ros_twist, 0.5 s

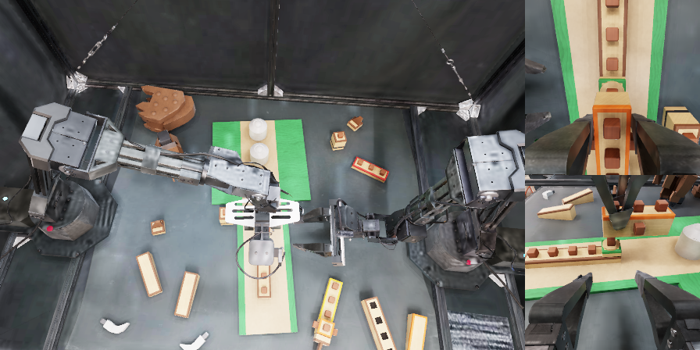R -10 -91 50, -3 96 -27, 100 3 0, 48. L -7 -8 85, 0 -2 -100, -10 100 -2, 31. Camera -260 -17 867, 44 2 -90, 8 -100 1

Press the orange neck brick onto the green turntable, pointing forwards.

right_twist: {linear: {x: 0.000, y: 0.000, z: 0.000}, angular: {x: 0.00, y: 0.00, z: 0.00}}
right_gripper: {position: 0.048}
left_twist: {linear: {x: -0.006, y: 0.000, z: -0.014}, angular: {x: 0.00, y: 0.00, z: 0.00}}
left_gripper: {position: 0.000}
